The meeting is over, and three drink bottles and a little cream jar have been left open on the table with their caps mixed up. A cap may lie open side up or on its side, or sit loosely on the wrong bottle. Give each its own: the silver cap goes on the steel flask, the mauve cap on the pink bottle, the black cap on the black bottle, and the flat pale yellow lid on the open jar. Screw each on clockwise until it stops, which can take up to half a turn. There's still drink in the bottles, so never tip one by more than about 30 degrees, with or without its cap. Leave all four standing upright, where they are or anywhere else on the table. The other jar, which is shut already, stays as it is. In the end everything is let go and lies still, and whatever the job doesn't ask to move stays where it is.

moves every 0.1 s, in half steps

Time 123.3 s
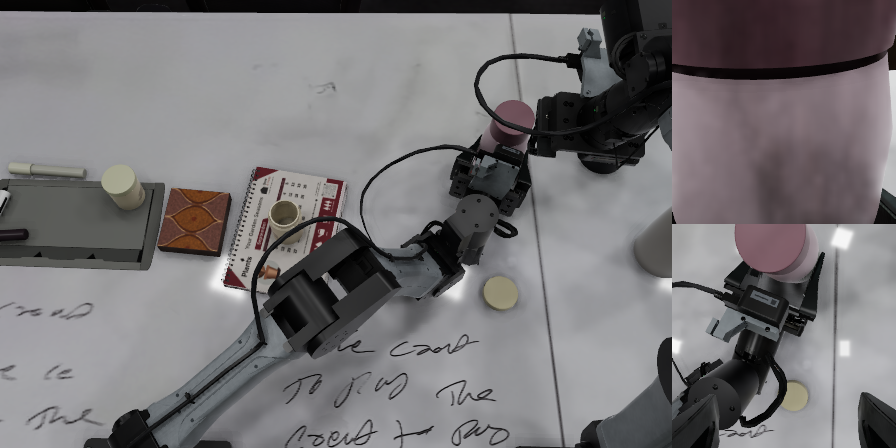C566 R562667347485596524599517497070 L562711379540501592592501460070

L496516501497500504490
L496516501497500504490
L496516501497500504490
L498516500497500504490
L496516501497500504490
L498516500497500504490
L498514500497500504490
L498514500
L498514500497500504490
L498514500
L498508500
L498502500
L498502498497500504529
L498502500497500504529
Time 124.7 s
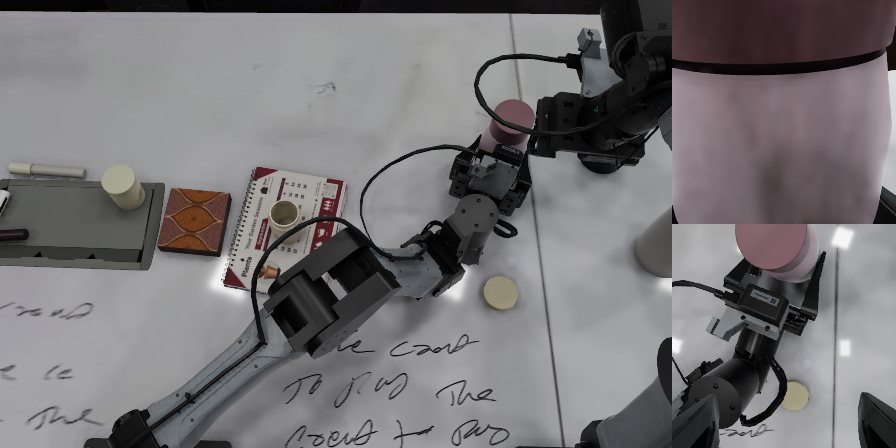C566 R562667347484596524599517497070 L562711379539502592592501461084

L498502498497500504526
L501496496
L505492491
L507490489
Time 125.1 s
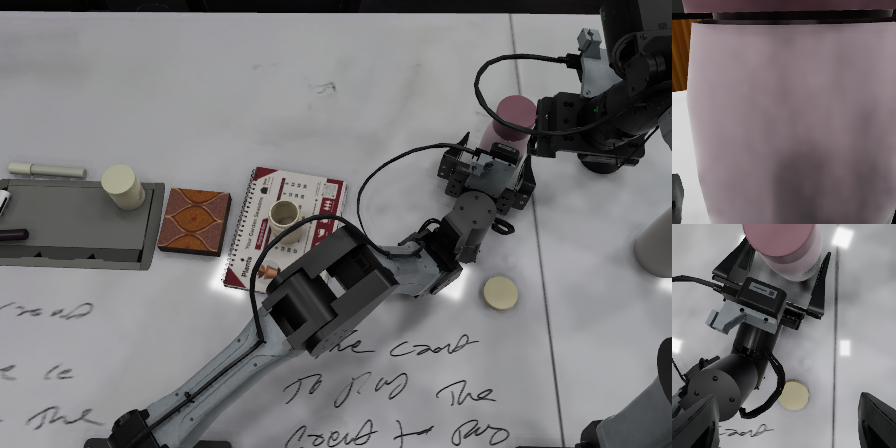C566 R562667346484596524599517497070 L560713380538504592592502461097

L504480485503500496500
L502466484507500491500
L497458478509500489500
L494450472508500487500
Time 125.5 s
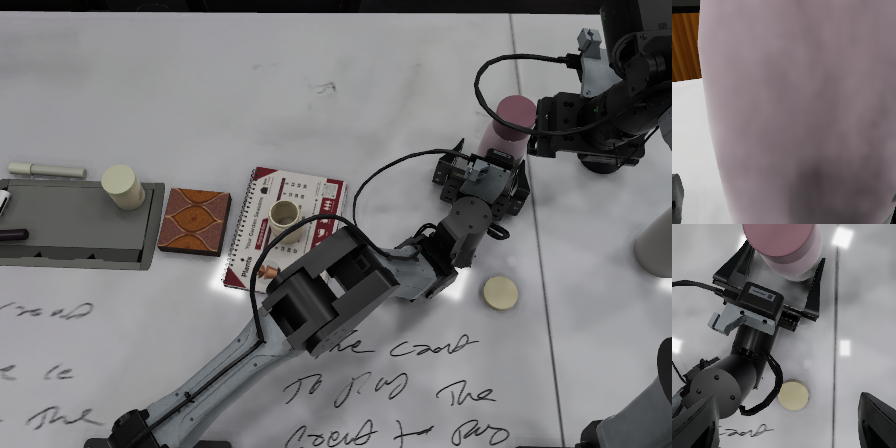C566 R562667346484596524599517497070 L558717379538506592592503462097

L495442464510500487500
L497432460510500487500
L494426454512498484500
L492424451512498484500
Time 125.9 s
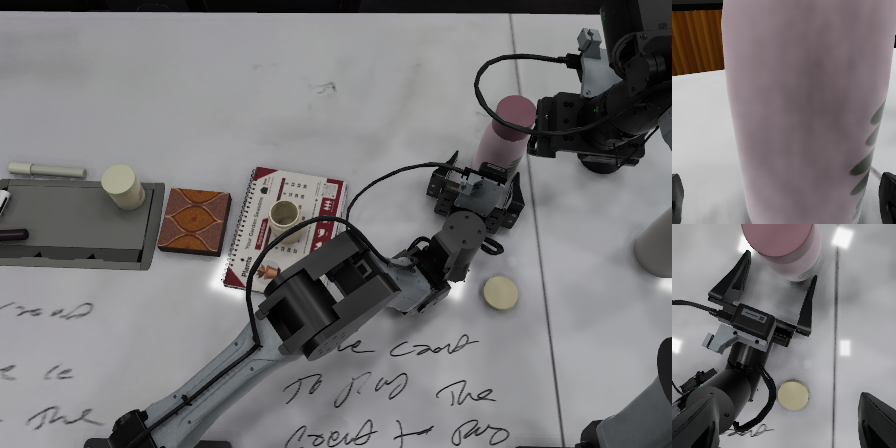C566 R562667346484596524599517497070 L556717374538506592592503462097

L486422441512498482500
L481424432512498480500
L484458419499504492500
L491494412486510504500
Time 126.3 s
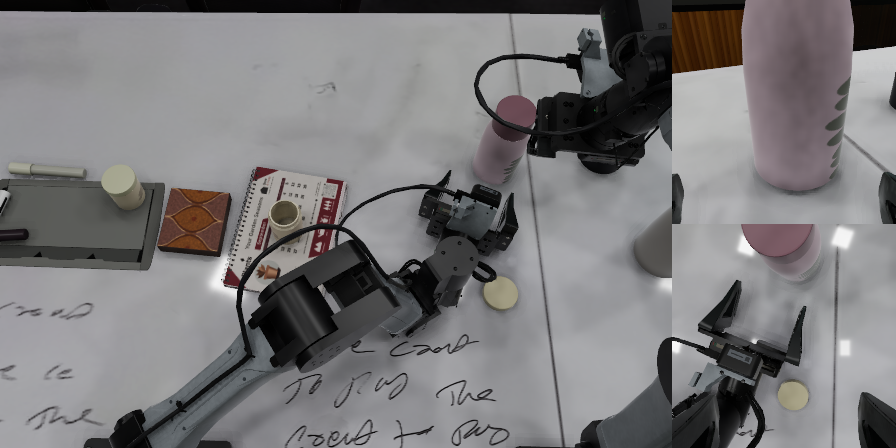C566 R562667346484596524599517497070 L552716362538508592592503461097

L488510387468518518500
L483518365451522528500
L475512336443530540500
L473518318439538546500
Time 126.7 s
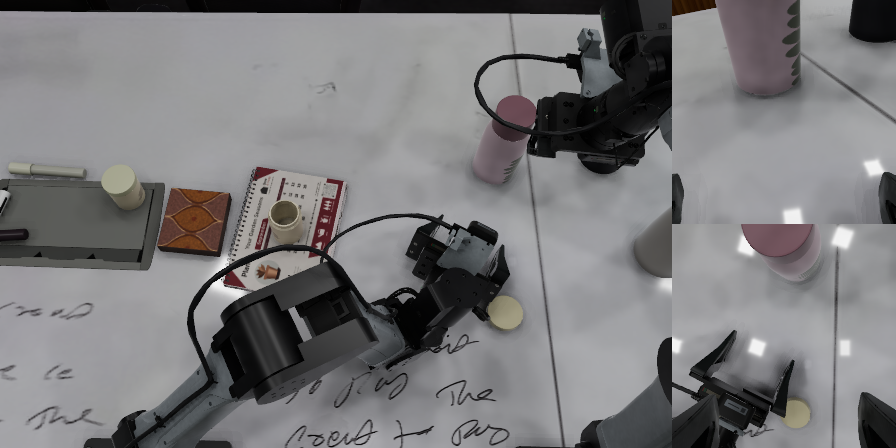C566 R562667346484596524599517497070 L547718341545534583586508450097

L473516322441540542487
L470518330445540539487
L494504376459532523486
L517488413473526509493
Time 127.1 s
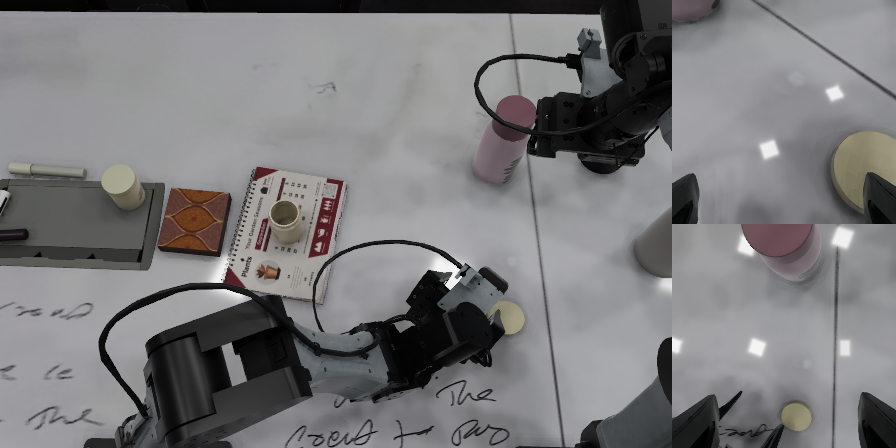C566 R562667346484596524599517497070 L545717317552559562574506433080

L523494457484516502500
L522498483492508501500
L524488495498504496500
L522484497499504494500
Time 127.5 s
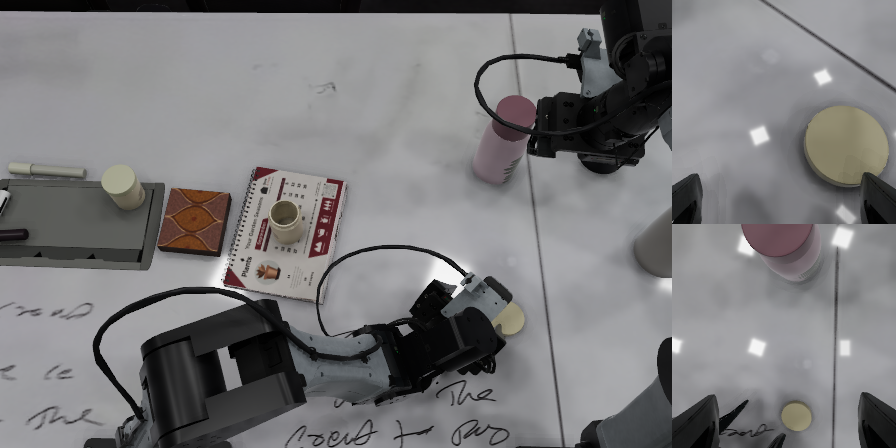C566 R562667346484596524599517497070 L546718314553563557571504430079

L518486498
L516488498
L516488498
L516488498
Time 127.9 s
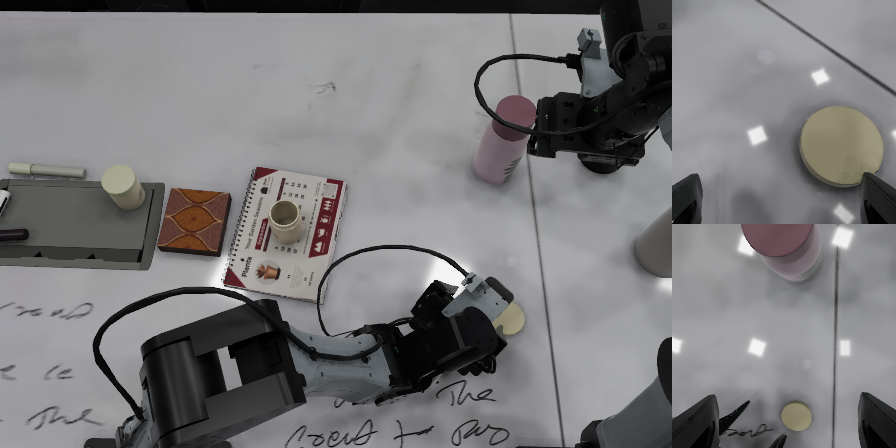C566 R562667346484596524599517497070 L547718314554563556570503429079

L514488498
L512490500
L506496499
L504500498
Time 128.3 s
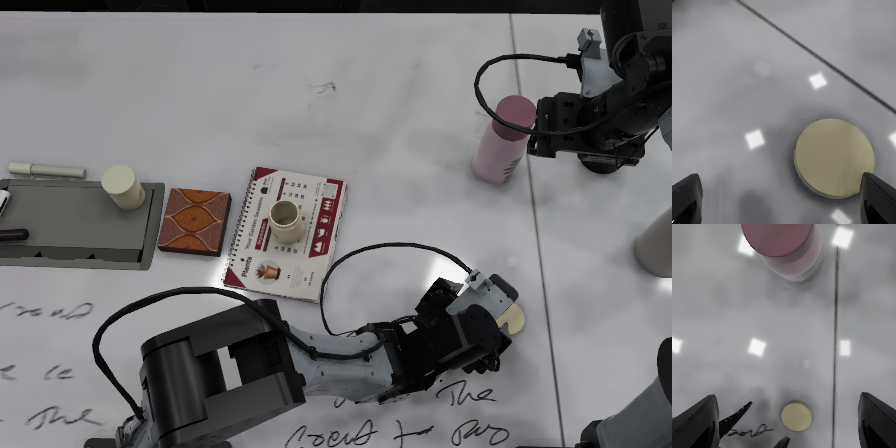C566 R562667346484596524599517497070 L548717314555562556570502429079

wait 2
L503488473500508500500
L501476447500516498500
L502474439500518498500
L497474444501518496500
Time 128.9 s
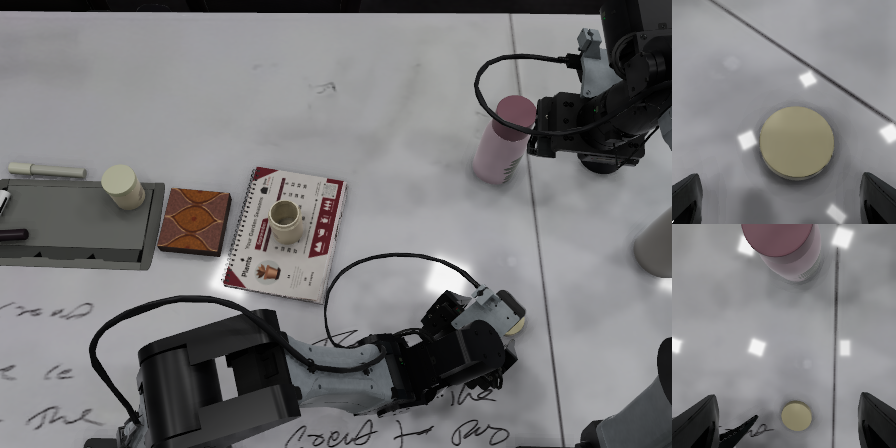C566 R562667346484596524599517497070 L550715307559562552565501424079

L492486473502512500500
L489504493502506504500
L490504501
L490502503
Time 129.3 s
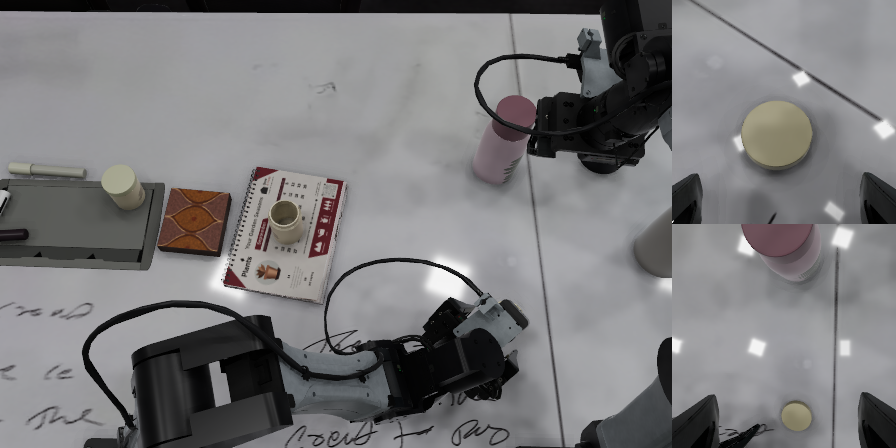C566 R562667346484596524599517497070 L550715304561562550563501422079

L490502503
L490502503
L490502503
L490502503
L490502501
L492502499
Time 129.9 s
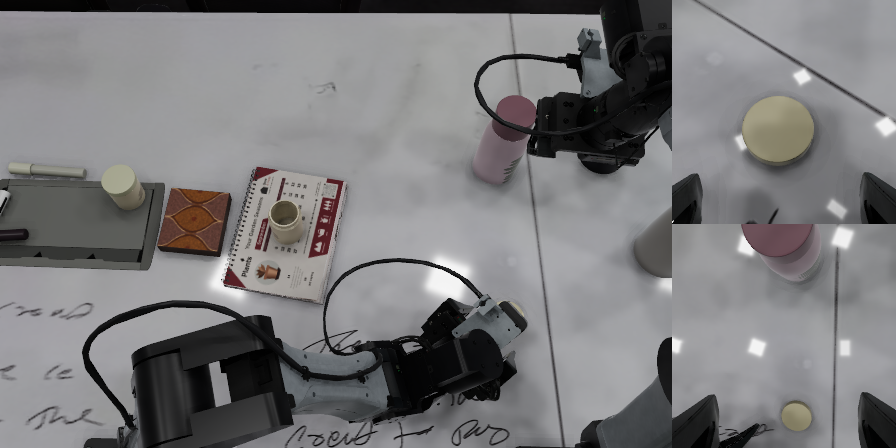C566 R562667346484596524599517497070 L549716304560563550562502422079

L496498501
L500492502
L502490502
L502490502
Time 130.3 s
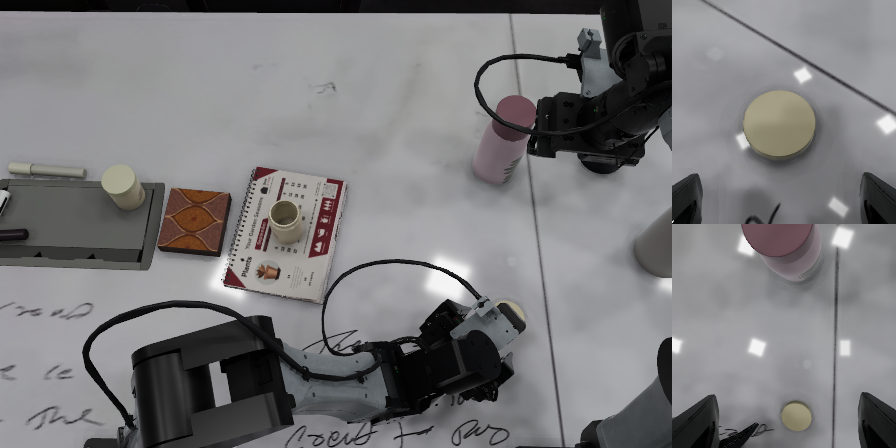C566 R562667346484596524599517497070 L549716304560563549562503421079

L502492502
L500492502
L500494502
L500496502
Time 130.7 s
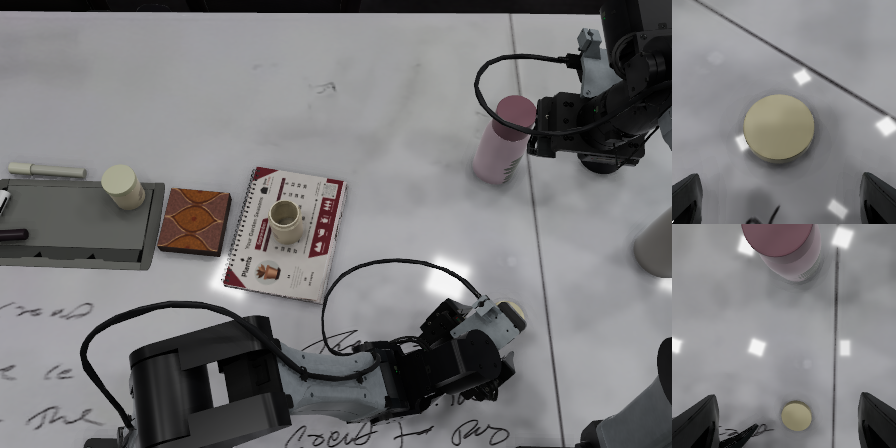C566 R562667346484596524599517497070 L549715304561562550562502421079

hold
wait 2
L513506510500500498500
L529508521501502494500
L538522529501502496500
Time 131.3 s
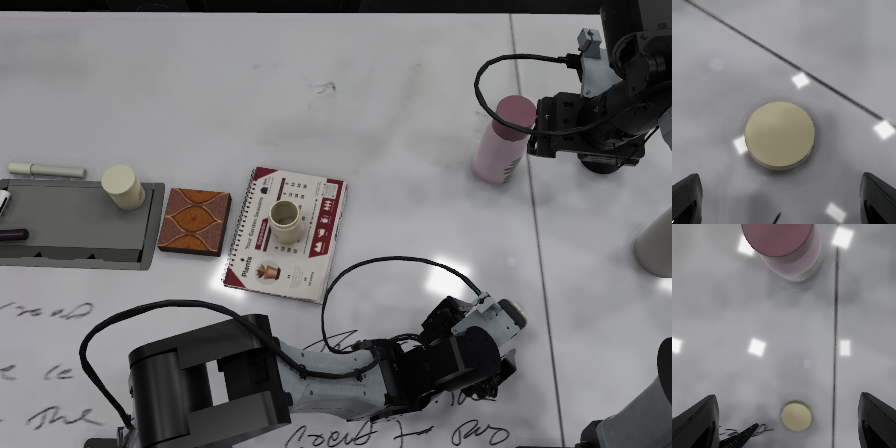C566 R562667346484596524599517497070 L550714306562561550562501421079

L547538536
L546552532499500504500
L542556531
L537548523
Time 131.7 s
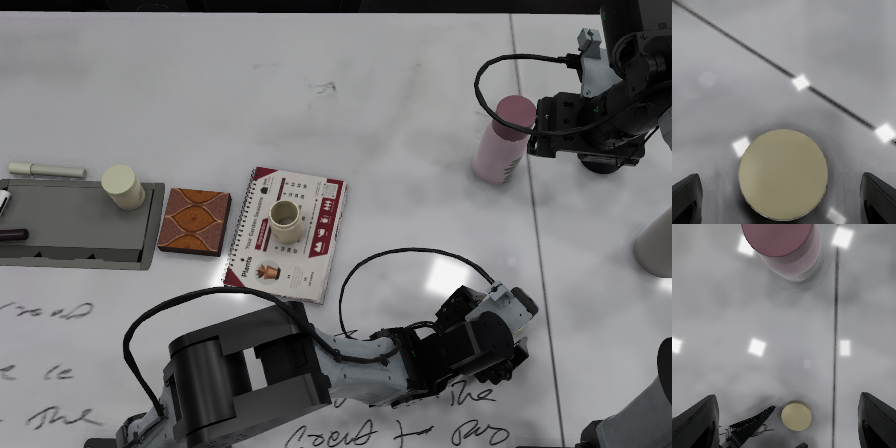C566 R562667346484596524599517497070 L556719310562561550562501422079

L529544521499500506500
L520534514
L515528510
L509526505
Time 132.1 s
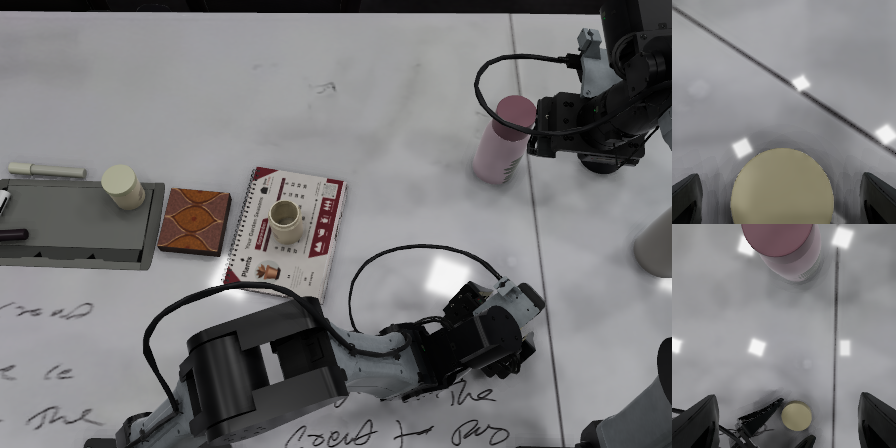C566 R562667346484596524599517497070 L559721313562561550562501422079

L504528503
L504528503
L504528503
L502526502
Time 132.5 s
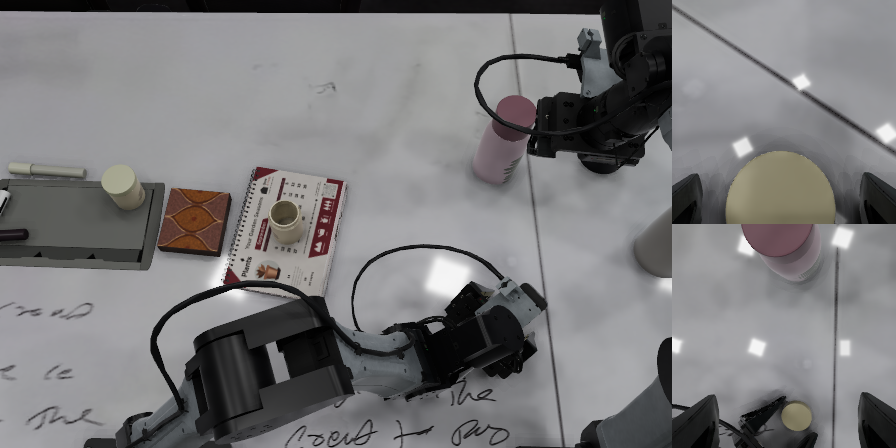C566 R562667346484596524599517497070 L560723313562561550562501422079

L498518500
L498506500500500502460
L498504500500498502460
L498504500500500502460
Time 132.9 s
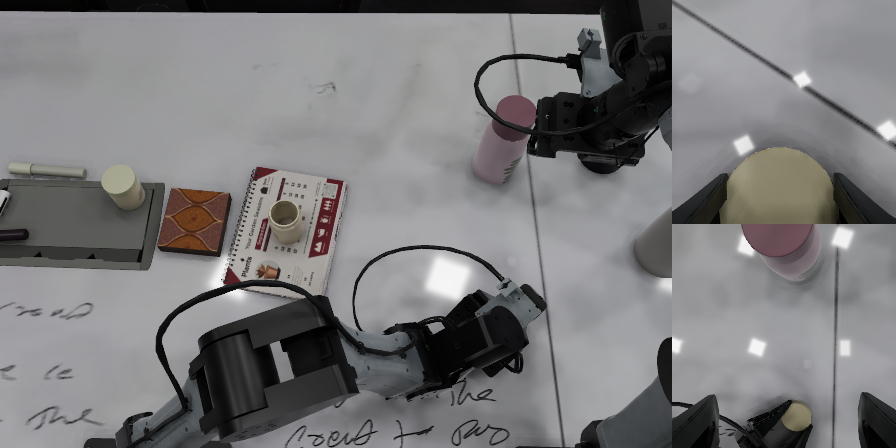C566 R562667346484596524599517497070 L560724313561562550562502422051

L498504500500498502460
L498504500500498500460
L498504500500498500460
L498504500
L498504500
L498504500
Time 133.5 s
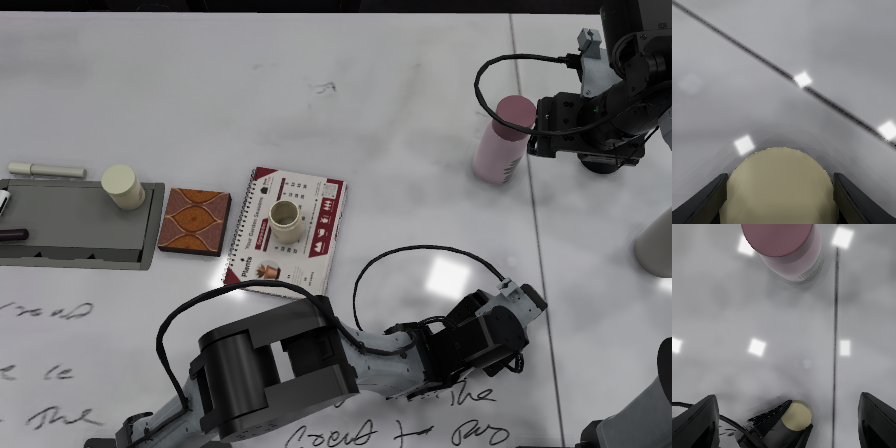C566 R562667346484596524599517497070 L560724313561562550562502422051

L498504498
L498504498
L498504498
L498504498
L498504496
L498504496
L498504496
L496504499
L496504499
L496504499
R472504506501478508500 L486500500497498506490
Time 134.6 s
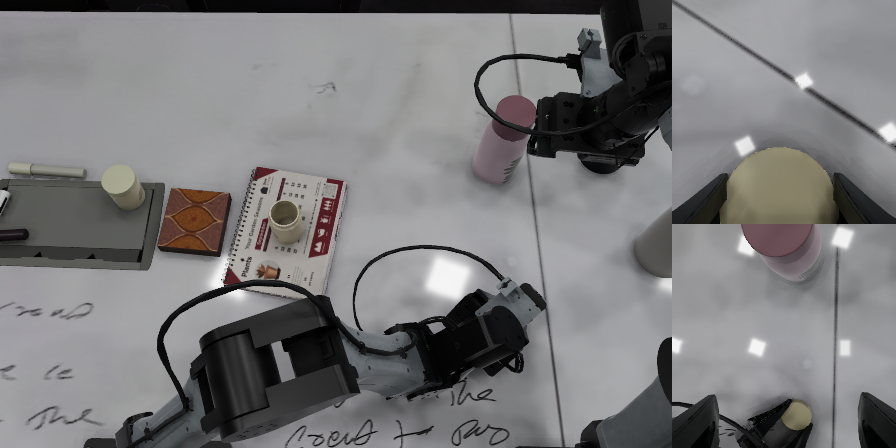C566 R562667346484596524599517498070 L560724314561561551563502422051

R447508509504458516500 L476496499495494511490
R417518513505434524500 L464476503495490509490
R395530517506418528500 L452456506497484506490
R378544520506406533500 L439442510497480504490
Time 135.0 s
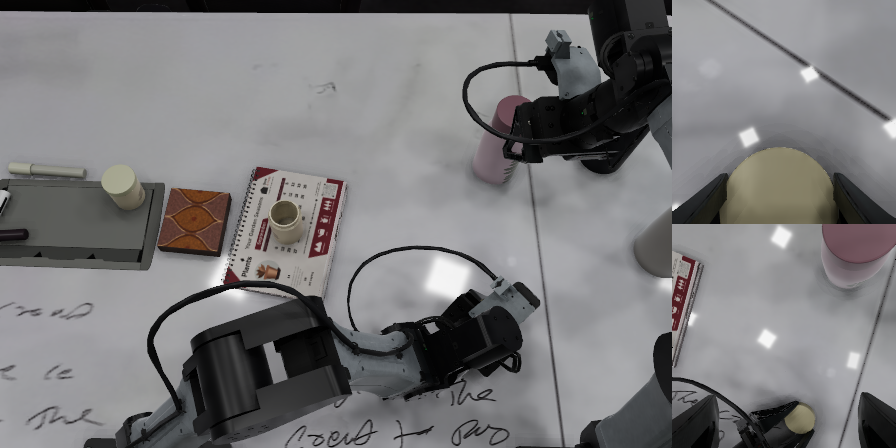C566 R553668347468593519593527525070 L555724313556565552566503425051

R370552521509400537500 L432428517498476500490
R367550517515398542500 L432420523499472494490
R365544515520398548500 L431418529501470492490
R365540513525402555509 L428424533501468492490
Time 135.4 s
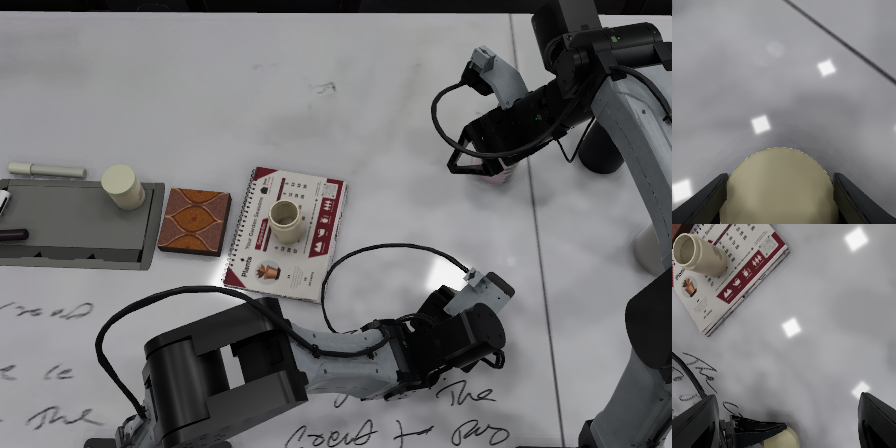C566 R536676349446584502565540564071 L545718315548567557575503434051

R364538511530404561509 L424434534501466494490
R366540507533410566511 L419438530501464496490
R366538505537412570506 L415440529501464496490
R367536503540418576510 L409440528502462498490
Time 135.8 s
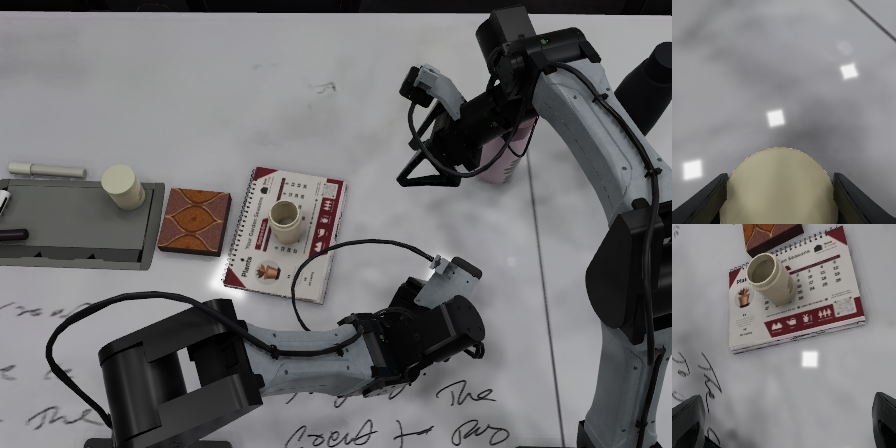C566 R517684352427567486519540590085 L533714318537568563584503446051

R371536500542424579507 L405442530504460498490
R376540494543432583511 L401440529505458495490
R382542491545438585507 L397442527505458495490
R389548496544448579500 L396442525507460495490
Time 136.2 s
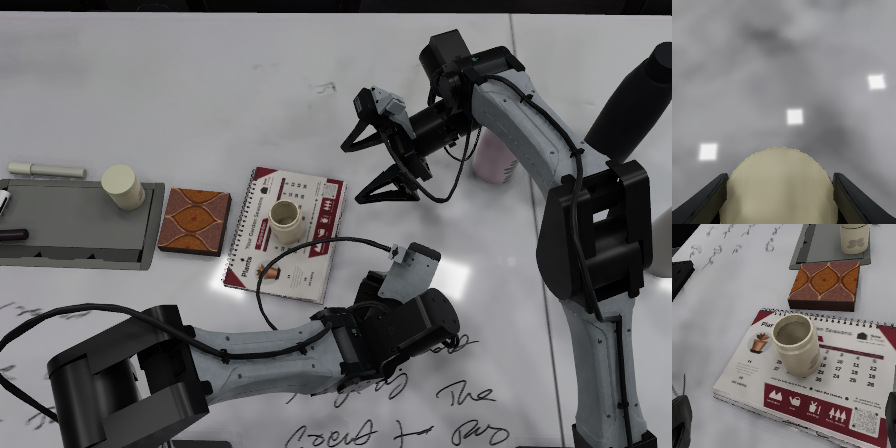C566 R498693353415544470476519595097 L519709322525568569593504463051

R394554505542458573500 L400440525507460495490
R424558491522472550500 L424440522509468491490
R450564474502482530500 L444440519510476487490
R476544473492490515500 L466450514509486489490
